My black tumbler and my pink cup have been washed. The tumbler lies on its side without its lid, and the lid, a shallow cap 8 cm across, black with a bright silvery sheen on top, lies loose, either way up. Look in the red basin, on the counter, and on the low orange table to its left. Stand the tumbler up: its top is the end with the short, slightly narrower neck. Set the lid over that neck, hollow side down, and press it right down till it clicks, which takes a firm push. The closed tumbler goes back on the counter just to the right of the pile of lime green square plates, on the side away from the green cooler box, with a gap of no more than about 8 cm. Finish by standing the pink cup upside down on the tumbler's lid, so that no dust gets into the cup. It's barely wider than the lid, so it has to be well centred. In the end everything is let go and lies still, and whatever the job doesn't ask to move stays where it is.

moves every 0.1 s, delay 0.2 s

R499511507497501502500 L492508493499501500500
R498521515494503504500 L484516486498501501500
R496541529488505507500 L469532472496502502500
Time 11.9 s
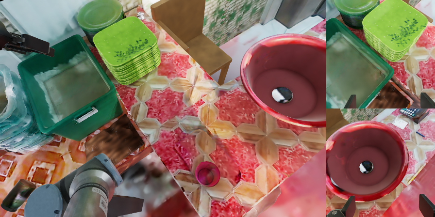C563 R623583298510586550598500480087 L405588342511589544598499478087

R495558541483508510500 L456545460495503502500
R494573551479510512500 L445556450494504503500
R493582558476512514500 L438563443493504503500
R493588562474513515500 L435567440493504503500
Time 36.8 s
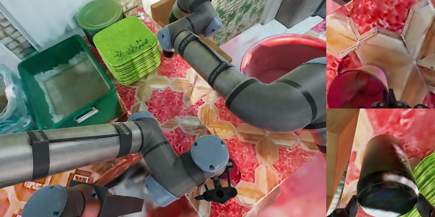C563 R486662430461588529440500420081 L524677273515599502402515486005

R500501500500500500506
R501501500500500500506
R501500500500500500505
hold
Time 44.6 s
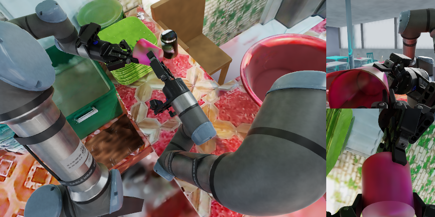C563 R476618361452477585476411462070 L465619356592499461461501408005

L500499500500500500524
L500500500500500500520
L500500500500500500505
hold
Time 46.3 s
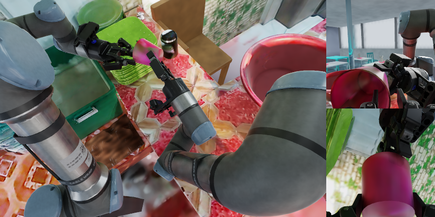C563 R476618361452477585476411462070 L463619357592499461461501408029

R523486536490504475490 L439469504500500500540
R519485561484505464490 L447468499500500500540
R517486580480506456490 L457470496500500500536
R516492592477506451490 L471478496500500500521
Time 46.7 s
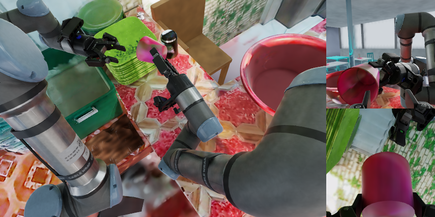C563 R480616364451485586466412466070 L450614360592499461462501408059

R516496599475505449490 L482486497500500500518
R517500603472503448490 L490492498500500500514
R517502605470502448490 L495496499500500500505
R518513603467501449490 L498498500
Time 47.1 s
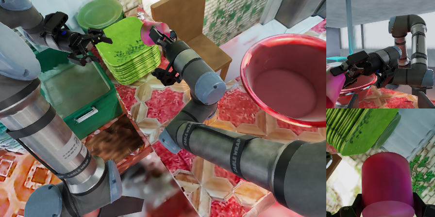C563 R482614385456519588434427483070 L441608359592499462462501408084

R518524600464499449490
R518546592461498450490
R518562585459497451490 L502501500
R517573570462497457490 L502501500
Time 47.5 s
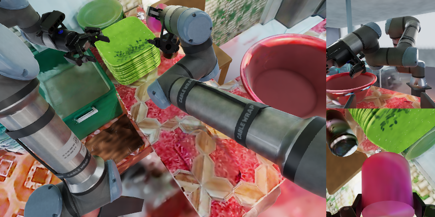C563 R484615407471552580411455497070 L440607359592499462462501408087

R516580557466497462490 L502501500
R514575539474498472490 L502501500
R512566524483499481490
R509547512490499489490
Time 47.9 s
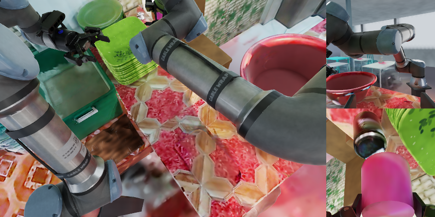C563 R486628425492578562401487503070 L440607359592499462462501408087

R506530506495500495490
R504518503497500497490
R503511502
R502507501
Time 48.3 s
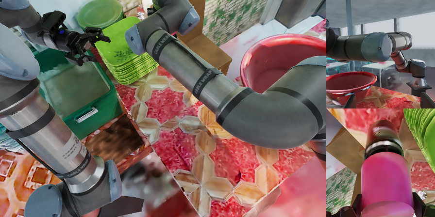C563 R488640429501585553400499503070 L441608359592499462462501408087

R502505501
R502504501
R502503501
hold
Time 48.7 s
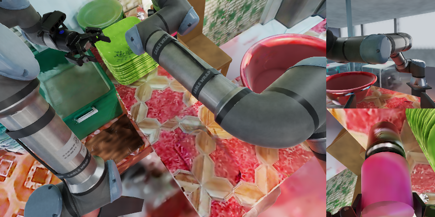C563 R489642429502586552400500503070 L441608359592499462462501408087

hold
hold
hold
hold
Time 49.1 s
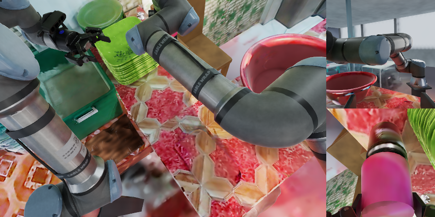C563 R489643429502586552400501503070 L441608359592499462462501408087

R498504499
R496510499498500501490
R496513498
R496515498
R497511499
R498508499
R499505500500500500518
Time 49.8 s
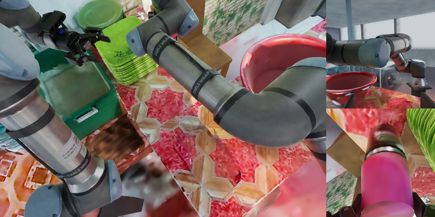C563 R489645429502586551400500503070 L441608359592499462462501408087

R500504500500500500518
R500502500500500500518
R500502500500500500518
R500501499500500500515
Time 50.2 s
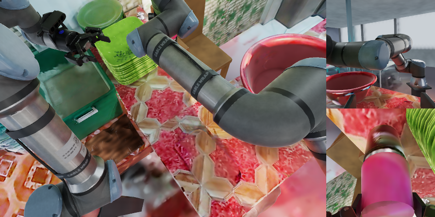C563 R488646429501586550400500503071 L441608359592499462462501408087

hold
hold
hold
R499498500
